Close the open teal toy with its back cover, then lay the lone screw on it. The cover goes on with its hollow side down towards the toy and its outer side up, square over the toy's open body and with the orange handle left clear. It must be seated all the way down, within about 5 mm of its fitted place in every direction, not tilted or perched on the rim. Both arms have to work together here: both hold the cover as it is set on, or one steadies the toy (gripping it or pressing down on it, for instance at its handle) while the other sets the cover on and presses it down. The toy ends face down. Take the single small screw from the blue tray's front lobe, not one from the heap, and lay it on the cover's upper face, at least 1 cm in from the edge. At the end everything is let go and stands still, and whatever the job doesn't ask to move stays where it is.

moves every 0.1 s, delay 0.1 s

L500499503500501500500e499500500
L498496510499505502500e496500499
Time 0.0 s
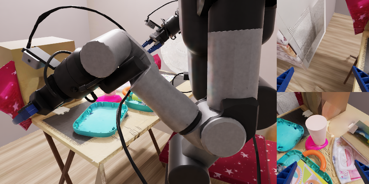C524 R503561512423560479475501597102e611514490 L432565365424560524529498596102e538558339

L497491521498510503500e492499497
L497487530496514505500e487498495
L498483540495519507500e483497494
L500481548494523508500e479496493
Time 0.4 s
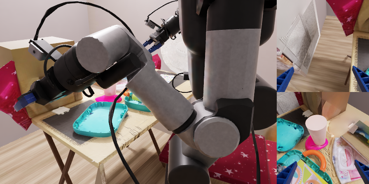C524 R503561512423560479475501597102e611514490 L431561375425557534544504590102e535557338

L503478553493526510500e475495492
L508477557492529511500e473493491
L514477558491531513500e470491491
L520478558490532515500e469489491
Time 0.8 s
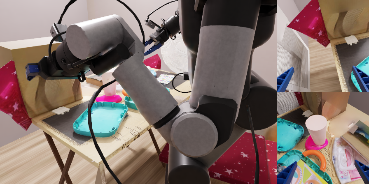C524 R503561512423560479475501597102e611514490 L434552398436551557574522564102e525555335

L526480556489534515500e467486491
L532483553488535516500e465483491
L537486547488535518500e465481491
L541491540488536518500e466478491
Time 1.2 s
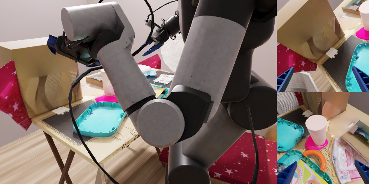C524 R503561512423560479475501597102e611514490 L446544421458550576586548516102e511549331

L541495532488536517500e466475492
L541499524488535517500e467472492
L540502516489533516500e469470492
L538504508490532515500e471469492
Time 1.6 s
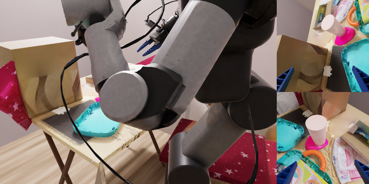C524 R503561512423560479475501597102e611514490 L464542433488556582565567464102e498539328

L533505501491531514500e474467492
L529506496491529513500e476466493
L525506491492526512500e479465493
L521504487493524511500e482465493
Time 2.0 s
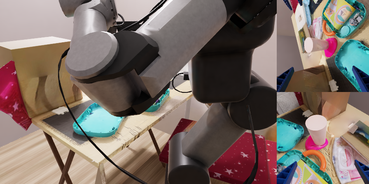C524 R503561512423560479475501597102e611514490 L477544434509565576532570436102e488527325

L516503485494522509500e485466494
L512501484495520507500e487467494
L508499484496517506500e490468494
L505497485497515506500e492470494
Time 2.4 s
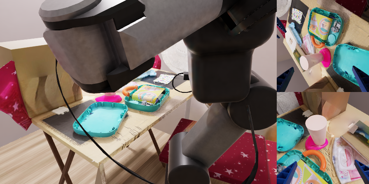C524 R503561512423560479475501597102e611514490 L486545427525573563495566425102e482512322

L503497486498513505500e495473495
L501496487498510504500e497476495
L500495488499508503500e498479495
L500495491500507502500e499483496
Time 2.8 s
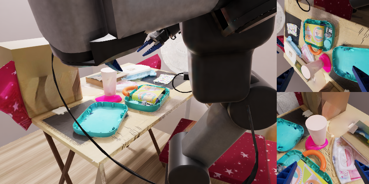C524 R503561512423560479475501597102e611514490 L488543422532576556476564427102e480502320

L499496493500505502500e499486497
L498496495500503502500e500490498
L498498497e500494499
L499500498e500497500
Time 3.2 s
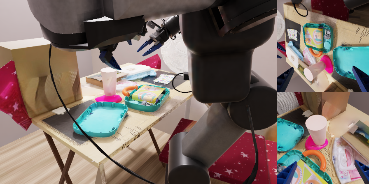C524 R503561512423560479475501597102e611514490 L488542419533577554470563429102e479497318

hold
hold
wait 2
R498502497e499501501
R494507490498497500500e495505503
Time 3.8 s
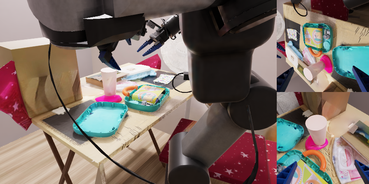C524 R503561512423560479475501597102e611515490 L488542419533577554470563428102e479496318

R488513478496494499500e490511506
R481518468495492498500e484516509
R476521456495489498500e479520511
R474522446494486498500e474523512
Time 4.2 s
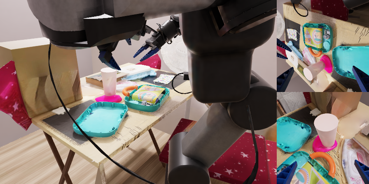C524 R498567502426561470467507594102e606519493 L488542419533577554470563428102e479496318

R474523438495483498500e469524513
R475523432496481497500e464524514
R478522427497479497500e460523514
R482520427500478497500e456521513
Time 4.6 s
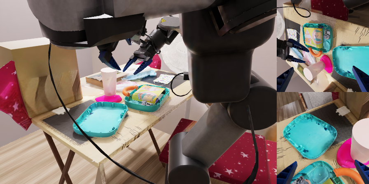C524 R488577477439561449446514583102e594528497 L488542419533577554470563428102e479496318

R488519429502477496500e454518512
R494518432504476497500e452514511
R499518440507476498500e453510510
R503518448509477499500e453507508
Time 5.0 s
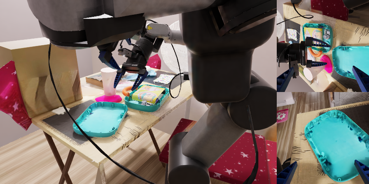C524 R484586449462567436423515562102e576535502 L488542419533577554470563428102e479496318

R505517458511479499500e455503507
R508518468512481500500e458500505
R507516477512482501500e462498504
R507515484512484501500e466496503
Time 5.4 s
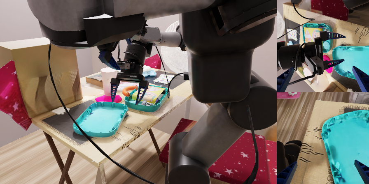C524 R487594434480577440408507539102e559536505 L488542419533577554470563428102e479496318

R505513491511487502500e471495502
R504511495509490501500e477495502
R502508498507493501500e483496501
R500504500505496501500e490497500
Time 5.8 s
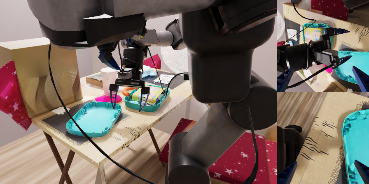C524 R489599430488585449403501524102e548535506 L488542419533577554470563428102e479496318

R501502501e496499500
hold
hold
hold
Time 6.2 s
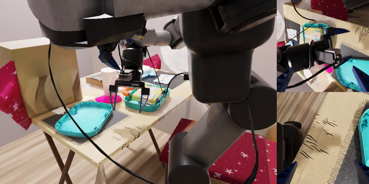C524 R489600430489587451402500522102e546534506 L488542419533577554470563428102e479496318

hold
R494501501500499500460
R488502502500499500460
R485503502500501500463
